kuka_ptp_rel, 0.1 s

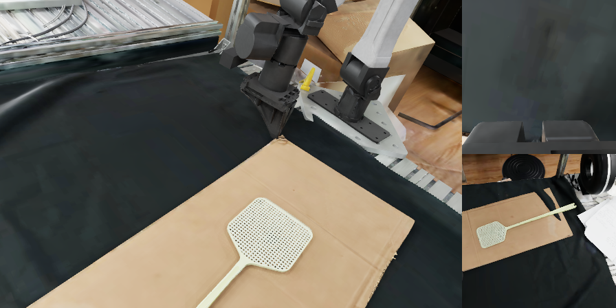R joints -17 89 46 -44 0 59, 229 -31 22, 5 -1 -100, -97 -24 -5, 0. Camera 797 283 445, -64 -46 -62, -70 67 23

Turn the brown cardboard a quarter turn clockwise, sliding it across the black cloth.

PTP_REL {A1 0.59, A2 -0.31, A3 -0.23, A4 -0.07, A5 0.04, A6 0.93}
